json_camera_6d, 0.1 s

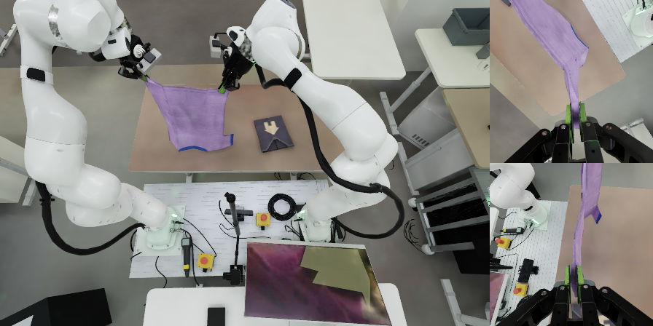R -84 -273 844, -57 46 69, -17 -88 45, 12. L -349 -302 799, 3 32 95, -49 83 -26, 12. Camera 1150, 0 -41 -91
{"right": {"position": [-0.084, -0.273, 0.844], "rotation": [-0.808, -0.140, -0.572, -0.167, -0.877, 0.450], "gripper": 0.012}, "left": {"position": [-0.349, -0.302, 0.799], "rotation": [0.869, 0.459, -0.183, -0.493, 0.829, -0.264], "gripper": 0.012}}

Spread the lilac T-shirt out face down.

{"right": {"position": [-0.081, -0.264, 0.833], "rotation": [-0.836, -0.148, -0.528, -0.132, -0.880, 0.456], "gripper": 0.000}, "left": {"position": [-0.350, -0.288, 0.801], "rotation": [0.897, 0.410, -0.165, -0.442, 0.851, -0.284], "gripper": 0.000}}
